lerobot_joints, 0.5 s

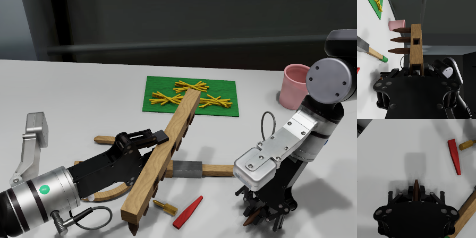R joints 85 32 -113 -69 27 -12 65, 418 -127 30, -26 33 -91, 80 60 -1, 12. L joints -16 44 44 -94 -128 23 -11, 459 31 153, 53 -85 0, 1 0 100, 24. Camera 89 35 577, 71 -6 -71, -3 -100 5
{"right_j1.pos": 84.5, "right_j2.pos": 31.6, "right_j3.pos": -113.1, "right_j4.pos": -68.7, "right_j5.pos": 27.3, "right_j6.pos": -12.1, "right_j7.pos": 64.7, "right_grip.pos": 19, "left_j1.pos": -16.4, "left_j2.pos": 43.6, "left_j3.pos": 44.1, "left_j4.pos": -94.5, "left_j5.pos": -127.6, "left_j6.pos": 23.5, "left_j7.pos": -10.8, "left_grip.pos": 36}

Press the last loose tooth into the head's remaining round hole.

{"right_j1.pos": 86.0, "right_j2.pos": 37.0, "right_j3.pos": -111.9, "right_j4.pos": -75.4, "right_j5.pos": 16.9, "right_j6.pos": -26.5, "right_j7.pos": 54.5, "right_grip.pos": 0, "left_j1.pos": -16.4, "left_j2.pos": 43.6, "left_j3.pos": 44.1, "left_j4.pos": -94.5, "left_j5.pos": -127.6, "left_j6.pos": 23.5, "left_j7.pos": -10.8, "left_grip.pos": 0}
